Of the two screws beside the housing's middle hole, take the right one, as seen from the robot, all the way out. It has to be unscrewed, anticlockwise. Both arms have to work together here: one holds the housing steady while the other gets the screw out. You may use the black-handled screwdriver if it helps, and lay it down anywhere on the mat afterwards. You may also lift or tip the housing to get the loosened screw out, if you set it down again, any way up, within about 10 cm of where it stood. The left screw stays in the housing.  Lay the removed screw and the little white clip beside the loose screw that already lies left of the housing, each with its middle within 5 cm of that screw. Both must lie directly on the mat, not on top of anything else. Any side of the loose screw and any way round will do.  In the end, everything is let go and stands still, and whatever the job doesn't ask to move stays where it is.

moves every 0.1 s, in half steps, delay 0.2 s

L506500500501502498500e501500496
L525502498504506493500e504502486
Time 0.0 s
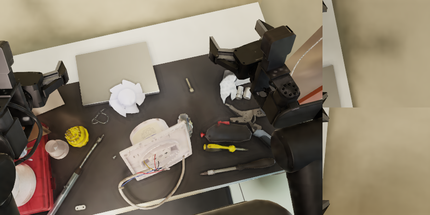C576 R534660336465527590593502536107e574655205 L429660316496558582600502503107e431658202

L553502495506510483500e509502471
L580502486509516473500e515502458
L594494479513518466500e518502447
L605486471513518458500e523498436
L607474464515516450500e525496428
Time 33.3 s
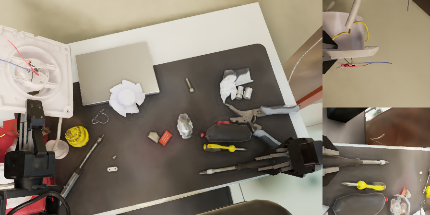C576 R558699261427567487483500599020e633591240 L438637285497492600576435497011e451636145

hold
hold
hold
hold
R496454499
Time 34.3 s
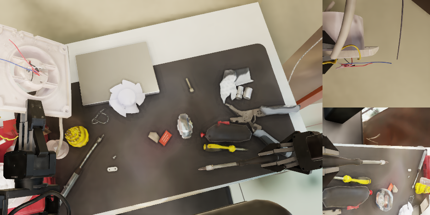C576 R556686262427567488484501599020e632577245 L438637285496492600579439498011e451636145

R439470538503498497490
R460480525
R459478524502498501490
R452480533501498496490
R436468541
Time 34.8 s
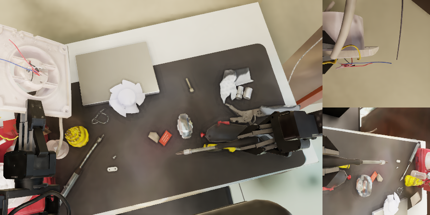C576 R542676272430571488483499598020e631577246 L438637285496492600579439498011e451636145

R458476526
R450464533505500497490
R435452545504498491490
R416418555509496496490
R422408554512498495490
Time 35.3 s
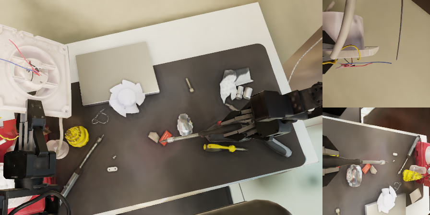C576 R531671279435575487482500598020e631592245 L438637285496492600579439498011e451636145

R429404550512496493490
R428404545510494492490
R432404548511496490490
R432406546511494488490
R434408547511494488490
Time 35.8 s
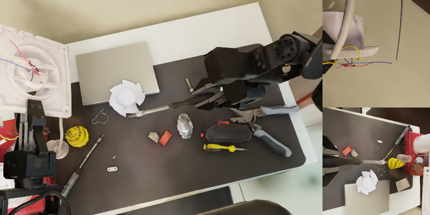C576 R514651291442581490479497598020e616616260 L438637285496492600579439498011e451636145

R436408547511496488490
R438408546509496488490
R438410546509496488490
R431420544510498486490
R422430538510498486490
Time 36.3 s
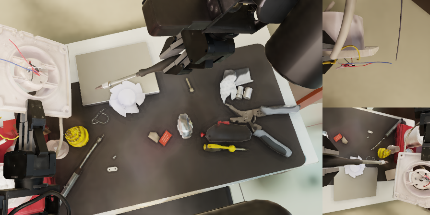C576 R498629301451587493475494597020e593605286 L438637285496492600579439498011e451636145

R433464520507498489490
R454492509505498495490
R469506500
R475504500501500496490
R479504501e478482505
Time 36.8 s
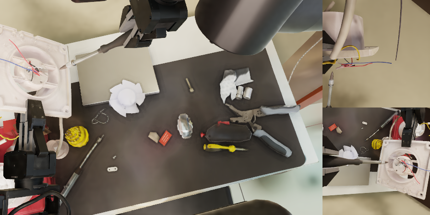C576 R483618307459591497472491596020e574589296 L438637285496492600579439498011e451636145

R483504502
R486500505
R485502502502500499490
R485504502
R485504500
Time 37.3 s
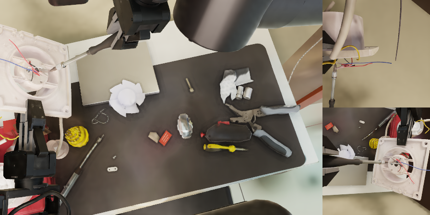C576 R478619307460592497472491596020e569587297 L438637285496492600579439498011e451636145

R493502502
Re498488499
Re502488501
R503500505
R503502505
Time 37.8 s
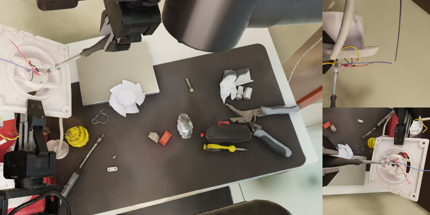C576 R475619306460592497471490595020e567586297 L438637285496492600579439498011e451636145

R503502503
hold
hold
hold
hold
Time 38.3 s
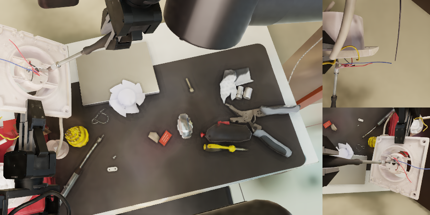C576 R476619307460592498472490595020e567586297 L438637285496492600579439498011e451636145

R500506500
R498510499
R496510499
R492508500
R492506500
R492504498
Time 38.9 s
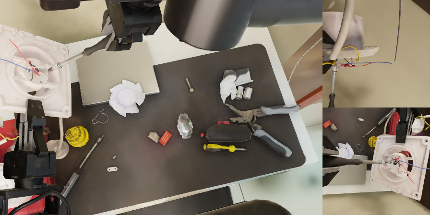C576 R475621307461592498472490596020e567587297 L438637285496492600579439498011e451636145

R494502498e500490500
R496500499e502490501
R499496504
hold
hold
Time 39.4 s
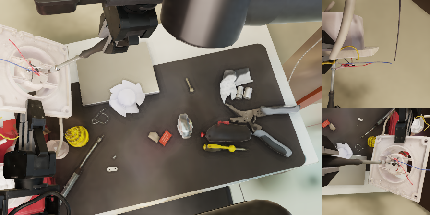C576 R474622306461592498472490595020e567586297 L438637285496492600579439498011e451636145

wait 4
R499498502
R498500501
hold
hold
R496502499e502486501
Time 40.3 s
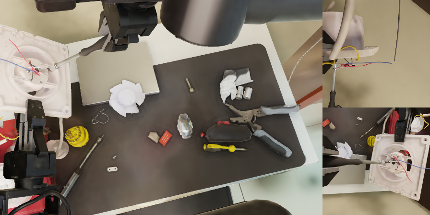C576 R474622307460592498472490596020e567586297 L438637285496492600579439498011e451636145

R496504499e504484501
hold
hold
hold
hold
hold
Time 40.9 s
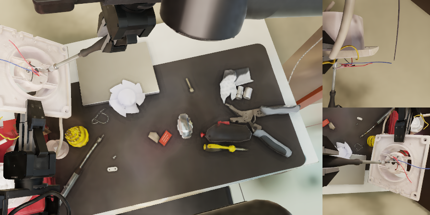C576 R474622307461592498472490595020e567584297 L437637285496492600579439498011e451636145

R502498499
R506494500
R506496500
R502498499
R499500498e506484500
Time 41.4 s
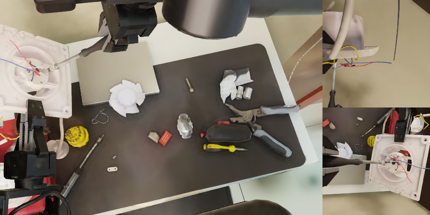C576 R474622307461592498472490596020e567583297 L438637285497491600579439497011e451636145

R498500499e506480500
R499498502
R498500501
R498502501
R498502499
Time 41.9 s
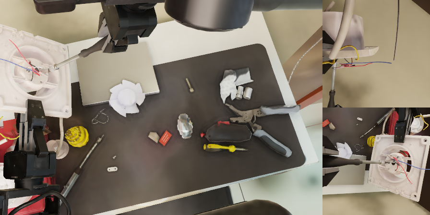C576 R474622307460592498472490595020e568581297 L438637285496491600579439498011e451636145

R498502499e504484499
Re504484499
hold
hold
hold
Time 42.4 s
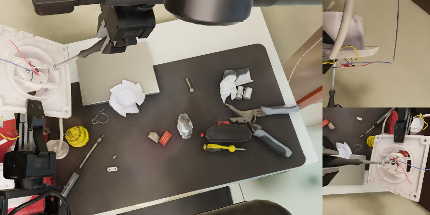C576 R473622307460592498472490595020e568579297 L437637285496492600579439498011e451636145

hold
hold
hold
hold
hold
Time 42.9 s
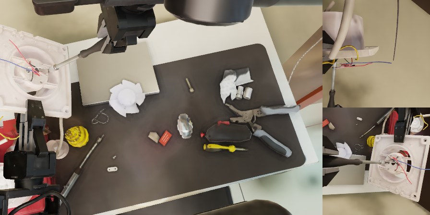C576 R473622306460592498472490595020e568579297 L438637285496492600579439498011e451636145

R499502502
R499504502
R497500503512490501490
R496498507526480503490
R498496508532476504490e531462492
R498496508532476504490e531462492
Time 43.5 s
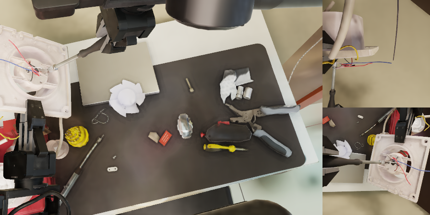C576 R473622307460592501468485593020e569578296 L437637285496492600579439498011e451636145

R498494508532474502490
R497496505531474502490
R497496505531476502490
R497496503531476502490
R495496503530476504490
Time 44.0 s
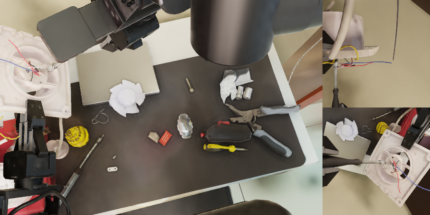C576 R472621309454587517449459576020e576571294 L437637285496492600579439498011e451636145

R495496503530476504490
R496496501531476502490
R496494501531476502490
R496496499531476502490
R496496499530476504490
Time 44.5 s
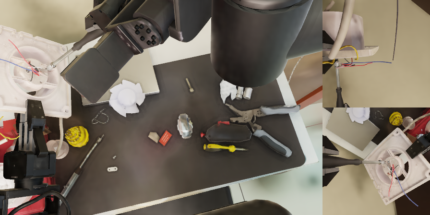C576 R470619310447579530437439549020e582568292 L437637285496492600579439498011e451636145

R496496499530476504490e522500493
R496496499531476502490
R497496497529476501490
R497496497528476503490
R497496495528476503490
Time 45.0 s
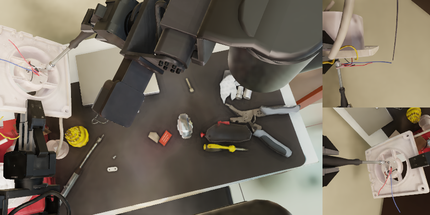C576 R469617311438569537432429518020e587566290 L437637285496492600579439498011e451636145

R497496495531476502490
R498496493531476502490
R498498493528478503490
R498498493528478503490
R498498493529476501490
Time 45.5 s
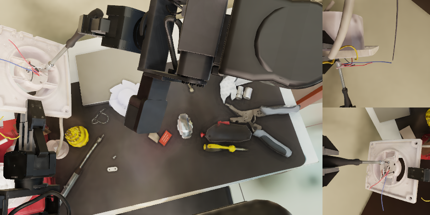C576 R467614310426554540435427480020e591564288 L438637285496492600579439498011e451636145

R500498494529476501490
R500500492529476501490e516510496
R498500491529476501490e514512495
R498502491528478503490
R500502492528478503490
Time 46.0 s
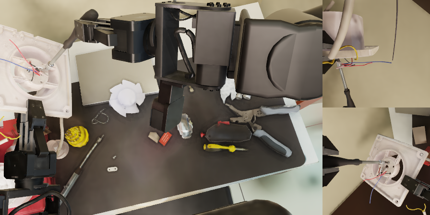C576 R466612308416542536445436446020e595564286 L438637285497492600579439498011e451636145

R500502492528476503490
R500502492529476501490
R500502492529478501490
R500502492529478501490
R502504492529476501490
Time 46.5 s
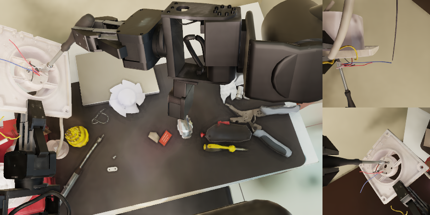C576 R465611306409531527460451423020e597564285 L438637285496492600579439498011e451636145

R502504492528476503490
R502504492528478503490
R502504492528478503490
R502504492528478503490
R502504494528478503490
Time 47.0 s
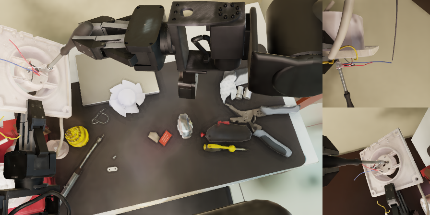C576 R465611303403522512483476404020e597565285 L438637285496492600579439498011e451636145

R502504494530478504490e501516504
R502504492530478504490e501518504
R502504494528478503490
R503504495528478503490
R502504494528476503490
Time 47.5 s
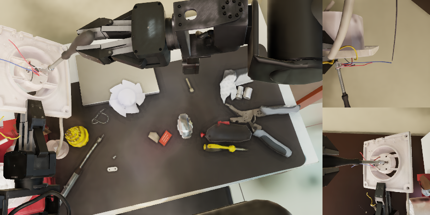C576 R466611301402517496505504400020e597567286 L438637285496492600579439498011e451636145

R501504496516488502490
hold
hold
hold
R498500501488508499490
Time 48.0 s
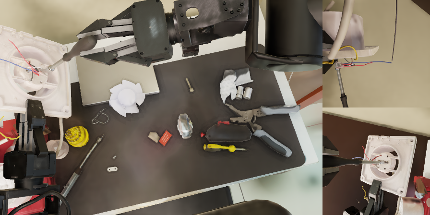C576 R466612299402517487516519403020e596568286 L437637285496492600579439498011e451636145

R497498505478516496490
R499498502486512496490
R502498499
R504496499
R506494500
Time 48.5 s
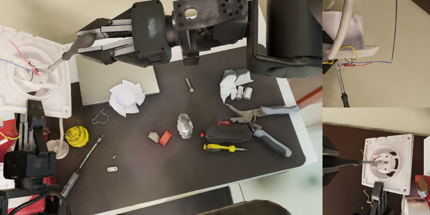C576 R466612300402518493509510401020e597568286 L438637285496492600579439498011e451636145

R510490501
R514488502
R508492500
R502496499
R501498496
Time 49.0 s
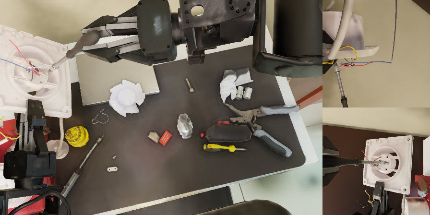C576 R468610301402518493509510401020e599567285 L438637285496492600579439498011e451636145

hold
hold
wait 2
R507492504490508499490
R514486508480516499490
R525476515466528495490
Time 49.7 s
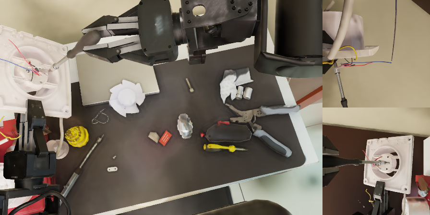C576 R469610301402518494508508401020e600567284 L438637285496492600579439498011e451636145

R534468519454536492490
R535466515454538494490
R531470514456538495490
R526492511454536494490
R520504511455538497490e518510488
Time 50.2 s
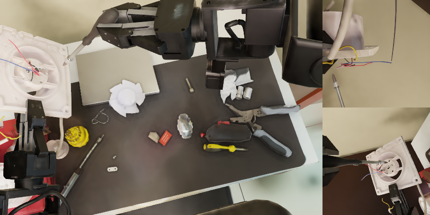C576 R476605305404525516477471407020e608564277 L438637285496492600579439498011e451636145

R518516509454538494490e511516497
R517520506452538496490
R516520508452538496490
R516522508452538496490
R516520508453536496490
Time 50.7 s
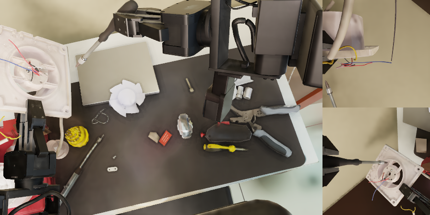C576 R482608309416541534446438442020e611565274 L438637285496492600579439498011e451636145

R515522506454536494490
R514522508452538494490
R515522506452536496490
R527538491451532500490e505526503
R541554478450532501490e520542493
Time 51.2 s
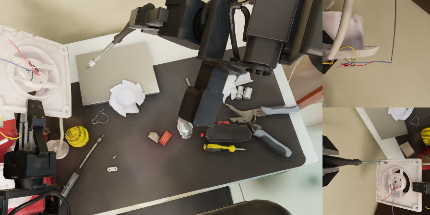C576 R488615311432563538432427497020e610565275 L438637285496492600579439498011e451636145

R557578457445530506490
R564588444444526510490
R571594442444526510490
R571596440444526510490
R572596438442526510490
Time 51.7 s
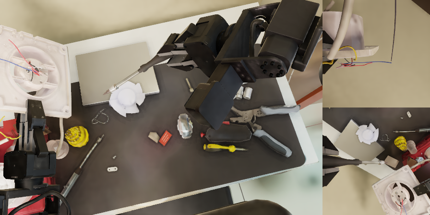C576 R501632303437575522441436549020e617575270 L438637285496492600579439498011e451636145

R572596438442526510490
R573596442444528510490
R573598442442528510490
R578596440446526509490
R582592439450524508490
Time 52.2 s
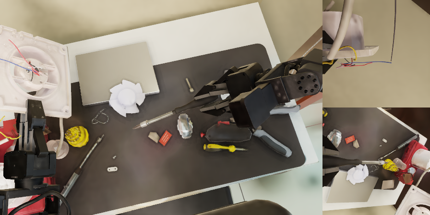C576 R517652289433574501459462583020e629585254 L438637285496492600579439498011e451636145

R591578435464518505490
R600568433477512502490
R603560432483508502490
R603558432484508500490e508480446
R590574441485506500490e502486492
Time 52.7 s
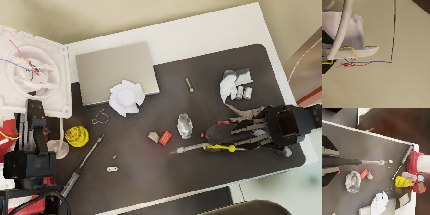C576 R540674272426566487477494597020e635589234 L438637285496492600579439498011e451636145

R578594448488504499490
R546590466492502498490
R517576482
R502548492
R502532492
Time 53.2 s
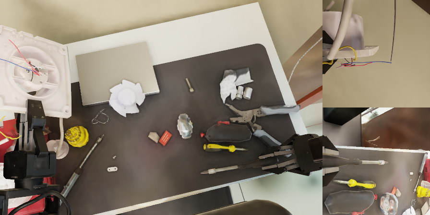C576 R557692261425565485482501598020e635589234 L438637285496492600579439498011e451636145

R501516496498500499514
R499506496498498499512
R499500496500498500510
hold
hold
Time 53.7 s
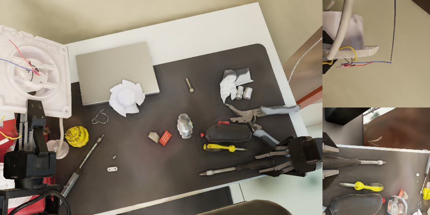C576 R558698261426565484481502598030e633592240 L438637285496492600579439498011e451636145

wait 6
R500476500
R498450501
R464428526
R431420544503504503500
R405426556505502505500
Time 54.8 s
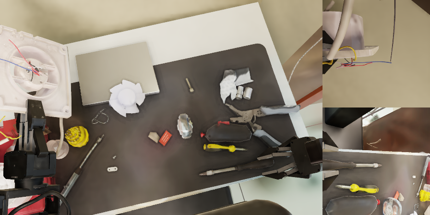C576 R557692260426565483480504598031e634590236 L438637285496492600579439498011e451636145

R399442556
R392448557503500503500
R395448555
R395446553
R394444551503500503500
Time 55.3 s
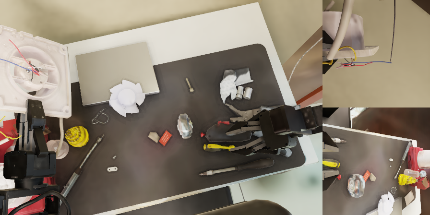C576 R533677273425564486484502599031e632590243 L438637285496492600579439498011e451636145

R393440545
R395438539
R393434538505498503494e447508577
R393434538505500503494e442510574
R394436534501500502493
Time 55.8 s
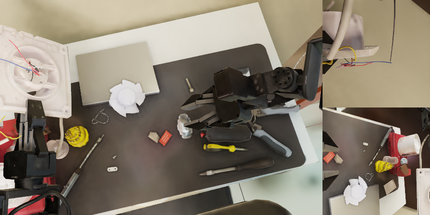C576 R507663285424563487485502599030e622590265 L438637285496492600579439498011e451636145

R395436537504500501500
R394432543506500502495
R394432541503500503500
R394434541503502503495e411496555
R394436541e407496548
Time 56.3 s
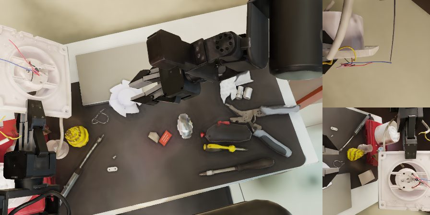C576 R481648294423562489486500599021e603590283 L438637285496492600579439498011e451636145

R385452528
R381472521
R403496506
R428510500
R459514498e462522504
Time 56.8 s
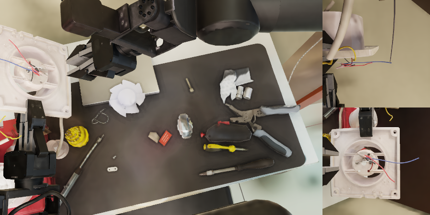C576 R453637301422562490487499599017e579589295 L438637285496492600579439498011e451636145

R474510495e477520502
R488502499
R496500501
hold
hold
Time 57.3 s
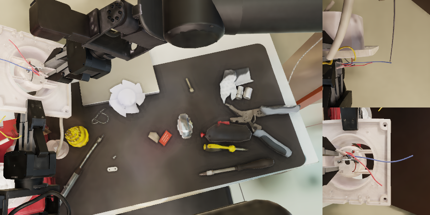C576 R445639300422562490487499599017e570592296 L438637285496492600579439498011e451636145

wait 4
R496500499
R490502497
R486504496
R488504497
R492504498
R494504498
R496504499
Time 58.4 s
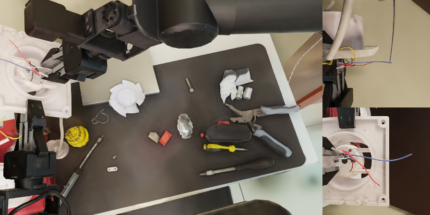C576 R443639300422562490487499599017e568592296 L438637285496492600579439498011e451636145

R496504499
R496504499
R496504499
R496504499
R496504499
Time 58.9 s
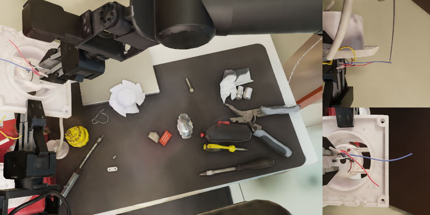C576 R442640300422562490487499599017e567592296 L438637285496492600579439498011e451636145

R496504499
R496506499
R497506497
R497504497
R500500500
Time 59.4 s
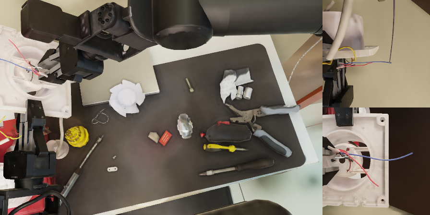C576 R441641300422562491487499599017e567593296 L437637285496492600579439498011e451636145

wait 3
R500500500500500500483
R500500500500500500483
R499500502500500500491
hold
hold
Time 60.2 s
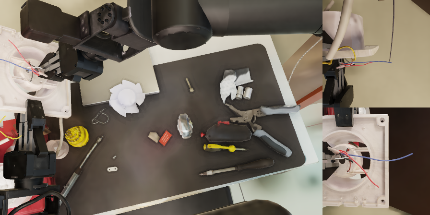C576 R441641300422562490487499599005e567593296 L437637285496492600579439498011e451636145

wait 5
R504498501
R510494501
R510492501
R510492501
R513490499 L496500501
R511492499 L496500501
R509490498
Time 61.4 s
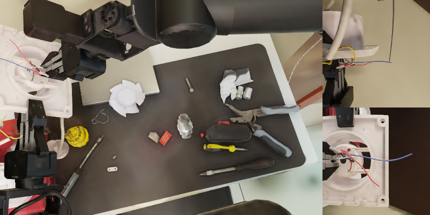C576 R443640300422562490487499599005e568592296 L438637285497491600579438497011e451636145

R511490497
R509490496
R503494495
R501496496
R501496496
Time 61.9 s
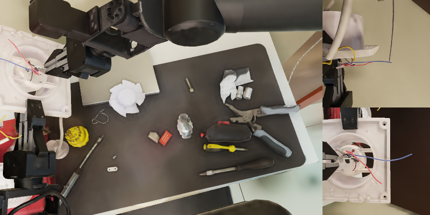C576 R445638300422562491487499599005e570591296 L438637285496492600579439498011e451636145

R501496496
R501498496
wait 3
R524498502
R548498504
R576522495501504496496
R588548478503504490496
